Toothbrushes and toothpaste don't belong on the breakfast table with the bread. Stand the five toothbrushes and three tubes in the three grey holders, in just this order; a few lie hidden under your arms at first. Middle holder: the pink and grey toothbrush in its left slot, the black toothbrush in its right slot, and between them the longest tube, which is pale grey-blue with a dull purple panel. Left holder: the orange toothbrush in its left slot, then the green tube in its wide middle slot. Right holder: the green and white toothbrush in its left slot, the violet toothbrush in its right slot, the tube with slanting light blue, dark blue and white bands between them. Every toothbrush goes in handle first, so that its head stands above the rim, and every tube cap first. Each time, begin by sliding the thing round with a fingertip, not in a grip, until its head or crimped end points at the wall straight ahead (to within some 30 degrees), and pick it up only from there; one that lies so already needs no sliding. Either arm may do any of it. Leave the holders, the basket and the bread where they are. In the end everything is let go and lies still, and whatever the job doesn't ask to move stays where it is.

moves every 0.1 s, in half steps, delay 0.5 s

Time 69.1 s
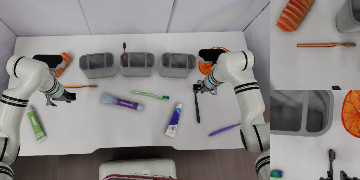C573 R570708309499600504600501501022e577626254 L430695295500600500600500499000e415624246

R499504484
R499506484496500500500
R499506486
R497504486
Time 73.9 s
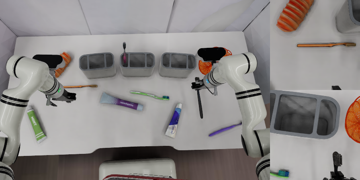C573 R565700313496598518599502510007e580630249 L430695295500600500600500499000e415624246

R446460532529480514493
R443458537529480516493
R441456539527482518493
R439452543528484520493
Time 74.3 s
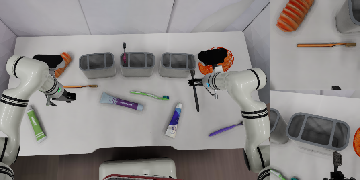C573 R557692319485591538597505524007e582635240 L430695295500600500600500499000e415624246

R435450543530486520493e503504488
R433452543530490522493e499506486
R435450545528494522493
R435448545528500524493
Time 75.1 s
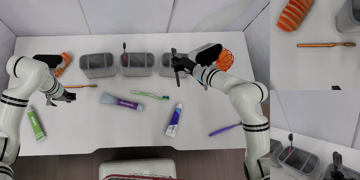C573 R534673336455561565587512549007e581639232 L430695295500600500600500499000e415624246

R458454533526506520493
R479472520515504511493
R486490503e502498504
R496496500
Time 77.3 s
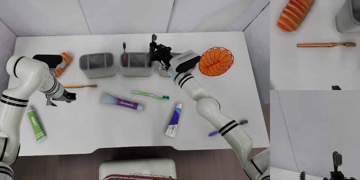C573 R514671348449525582586517548008e583638235 L430695295500600500600500499000e415624246

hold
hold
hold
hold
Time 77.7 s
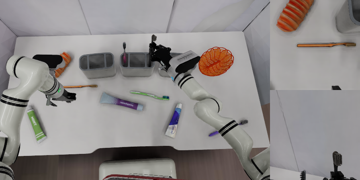C573 R514671348449525582586518548008e583637235 L430695295500600500600500499000e415624246

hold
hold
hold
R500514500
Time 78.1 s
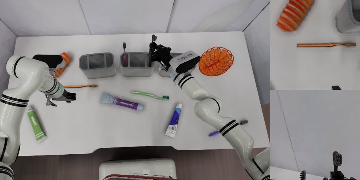C573 R514671348449525582586518548007e584637236 L430695295500600500600500499000e415624246

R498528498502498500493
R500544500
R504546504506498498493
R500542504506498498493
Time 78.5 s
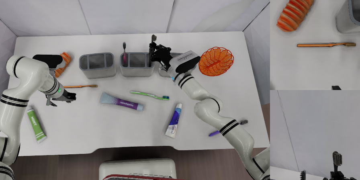C573 R514671348449525582586517548008e584636237 L430695295500600500600500499000e415624246

R496536502506498498493
R492530499
R490526497
R492512499500498500519
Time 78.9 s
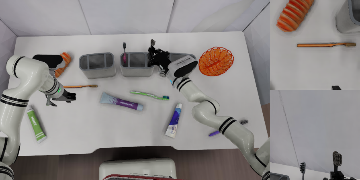C573 R514681347448525582585517549008e584633242 L430695295500600500600500499000e415624246

R492502499500498500519
R496500498500500500515
hold
hold
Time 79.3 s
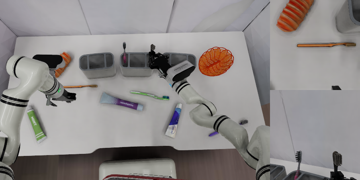C573 R515687348448524582585515550008e580633246 L430695295500600500600500499000e415624246

hold
hold
R507492487
R516480475
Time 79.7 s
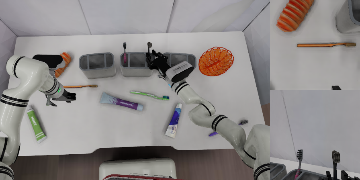C573 R514688348447523582585514551025e579633246 L430695295500600500600500499000e415624246

R535468461
R546462452
R536480469
R521502490
R504504500
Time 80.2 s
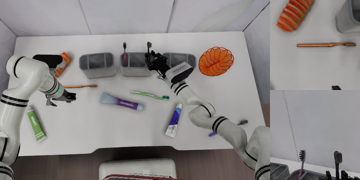C573 R513686346447523582585515551025e581633244 L430695295500600500600500499000e415624246

hold
hold
hold
hold
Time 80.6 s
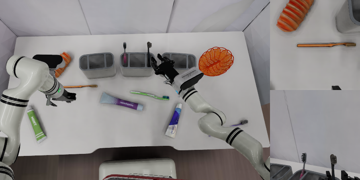C573 R519681339447523582585515550025e591634235 L430695295500600500600500499000e415624246

R513500491494498494500
R525502482487498491500
R546506470477500486484
R555514458470498480484
R554518448466496479480
R554524446466494477489
R557514454468498476500
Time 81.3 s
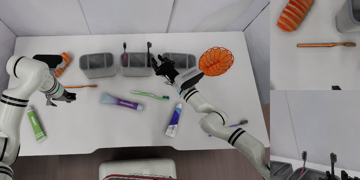C573 R521680337447528580585514551025e592634231 L430695295500600500600500499000e415624246

R563514457468502474500
R559510459472504476500 L522502502
R559512459472508476500 L547502506502500500500
R550510466474510480500e502490524 L571504509504502498500
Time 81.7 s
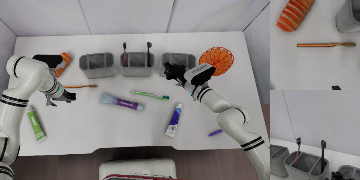C573 R530682330451549572586513550001e594636223 L430695295500600500600500499000e415624246

R538506475479510486500e496496524 L577504508506502496500
R530508476481512489500 L579506508506502496500
R519504485489506493500 L549504506
R521502488489506493500 L551504506
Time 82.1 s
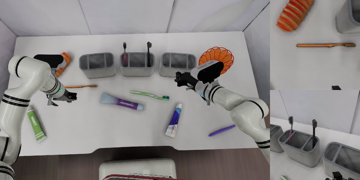C573 R544685319464574557589510544000e598632226 L434696296500600501600500500000e417625247

R527506482485512491500 L561508507504500498500
R531508480483514491500 L581510508506502496500
R521504486489508493500 L555506506
R521504486488508495500 L555508506504502498500
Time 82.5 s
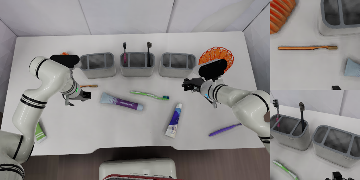C573 R550687315474583549593507537000e599630231 L447697297502600504600498500000e423627249

R527508480483512493500 L563512509504500498500
R532508477481514493500 L579514508504502496500
R519504486488508495500 L555508506
R521506486488508495500 L552510504504502498500
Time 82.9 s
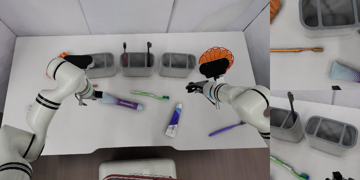C573 R555688311482589543596506529000e598629234 L457698299503600506600497500000e429628250

R527510480484510495500 L561516507504500498500
R532510475479512494500 L579518506504502496500e533492511
R519504486486508497500 L555512506e515488513
R519506486486508497500 L551512508504502498500
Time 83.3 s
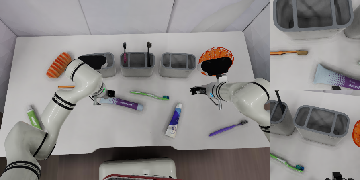C573 R561690307489594533598504520000e598627238 L470700300505599509600495500000e436629251

R527510480482510495500 L557516510506500498500
R528510478482510495500 L569518505504502496500
R521506484488506499500 L554514502504502498500e525486512
R517506487490504499500 L542510503e515484515
